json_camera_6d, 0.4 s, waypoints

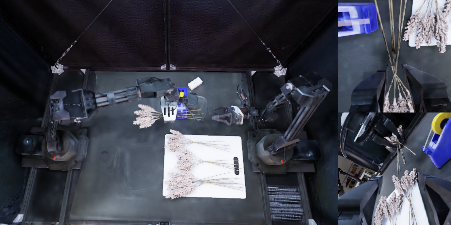R 190 13 900, -100 0 1, 1 -27 96, 54. L -4 8 900, 5 45 89, 2 89 -45, 20. Camera 971, 0 -34 -94
{"right": {"position": [0.190, 0.013, 0.900], "rotation": [0.001, -0.963, -0.270, 0.011, -0.270, 0.963], "gripper": 0.054}, "left": {"position": [-0.004, 0.008, 0.900], "rotation": [0.999, -0.037, -0.037, 0.016, 0.893, -0.450], "gripper": 0.020}}

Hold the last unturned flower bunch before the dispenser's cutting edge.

{"right": {"position": [0.190, 0.012, 0.900], "rotation": [-0.002, -0.964, -0.267, 0.010, -0.267, 0.964], "gripper": 0.055}, "left": {"position": [-0.001, 0.011, 0.896], "rotation": [0.998, -0.030, -0.050, 0.004, 0.893, -0.451], "gripper": 0.000}}
